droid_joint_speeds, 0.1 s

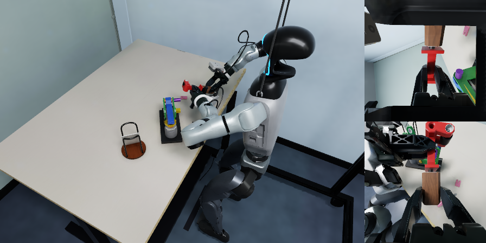R joints -57 -102 56 -40 91 26 7, 246 -92 145, 45 64 -62, 78 -62 -7, 34. L joints -66 43 -100 -36 59 63 -9, 297 -31 170, 77 -63 -6, 18 32 -93, 14. Camera -94 711 843, 35 -59 -73, -86 -52 1

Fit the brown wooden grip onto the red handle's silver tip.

[-0.13, 0.19, -0.06, 0.08, 0.10, 0.20, -0.12, 1.00, 0.00, 0.00, 0.00, 0.00, -0.01, 0.01, 0.01, 1.00]
